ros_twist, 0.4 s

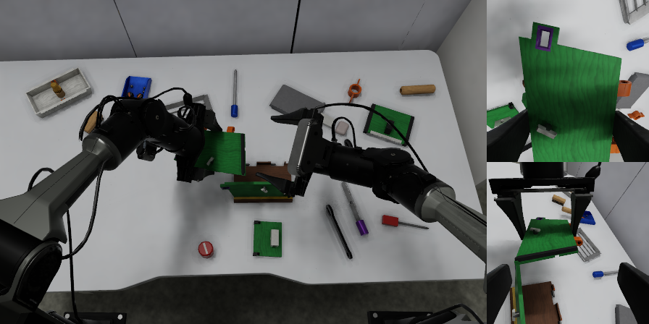R 318 -46 209, 38 83 -41, 91 -26 32, 99. L 342 70 149, 19 -43 -88, 94 -18 30, 80. Camera 9 2 853, 40 0 -92, -1 -100 -1

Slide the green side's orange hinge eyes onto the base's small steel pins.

right_twist: {linear: {x: -0.014, y: 0.005, z: -0.001}, angular: {x: -0.04, y: -0.03, z: 0.10}}
right_gripper: {position: 0.100}
left_twist: {linear: {x: -0.013, y: -0.024, z: 0.012}, angular: {x: -0.06, y: -0.01, z: -0.03}}
left_gripper: {position: 0.039}
